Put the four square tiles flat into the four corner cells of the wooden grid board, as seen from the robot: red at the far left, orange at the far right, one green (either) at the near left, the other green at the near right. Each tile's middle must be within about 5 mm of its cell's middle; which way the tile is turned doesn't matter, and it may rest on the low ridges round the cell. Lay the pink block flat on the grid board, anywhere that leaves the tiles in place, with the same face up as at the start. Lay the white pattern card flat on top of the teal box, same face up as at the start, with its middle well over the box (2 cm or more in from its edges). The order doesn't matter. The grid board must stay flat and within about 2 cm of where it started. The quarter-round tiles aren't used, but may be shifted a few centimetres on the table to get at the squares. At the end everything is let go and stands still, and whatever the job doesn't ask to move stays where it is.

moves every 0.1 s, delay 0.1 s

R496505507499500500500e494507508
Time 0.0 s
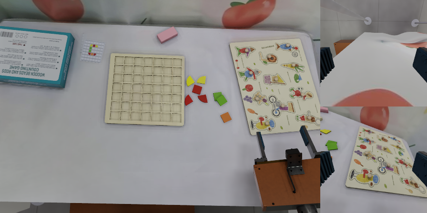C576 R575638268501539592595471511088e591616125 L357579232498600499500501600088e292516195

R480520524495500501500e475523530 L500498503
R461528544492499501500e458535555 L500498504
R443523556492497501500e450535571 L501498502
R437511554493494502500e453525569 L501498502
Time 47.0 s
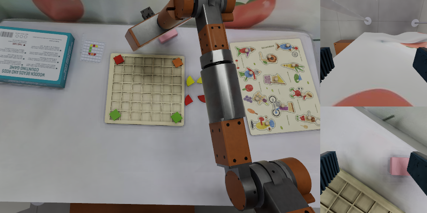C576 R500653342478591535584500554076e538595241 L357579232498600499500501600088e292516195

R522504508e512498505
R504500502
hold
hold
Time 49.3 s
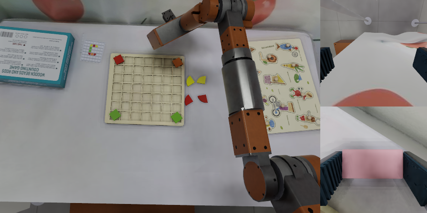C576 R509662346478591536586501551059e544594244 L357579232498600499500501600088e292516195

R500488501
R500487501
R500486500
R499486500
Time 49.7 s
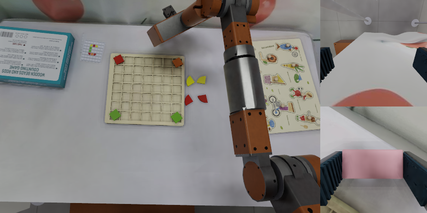C576 R509657346478591536586501551059e544594244 L357579232498600499500501600088e292516195

R499489501
R500489501
R500487500
R500486500
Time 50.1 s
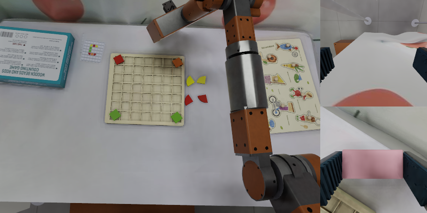C576 R509653346478591536586501551059e544594244 L357579232498600499500501600088e292516195

R500488500
R500494501
hold
hold
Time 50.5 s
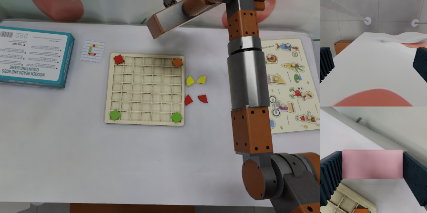C576 R509648346478591536586501551059e543593244 L357579232498600499500501600088e292516195

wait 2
R497503493e498506494
R488510477500497499500e493520481
R478517457500495499500e487533465
R470519441500494500500e484540453
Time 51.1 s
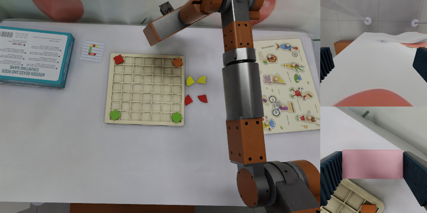C576 R505650340478591536585500553059e541599239 L357579232498600499500501600088e292516195

R468516435500493500500e484538449
R473510442500494501500e486529454
R482505462500497501500e491517470
R493503485e496506489
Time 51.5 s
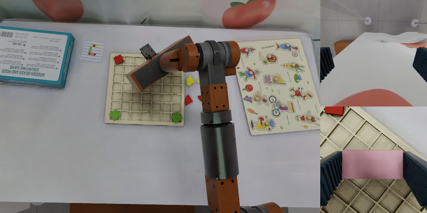C576 R494656315475591533580500560059e536612220 L357579232498600499500501600088e292516195

R499500498
hold
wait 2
R500505500
R500509500
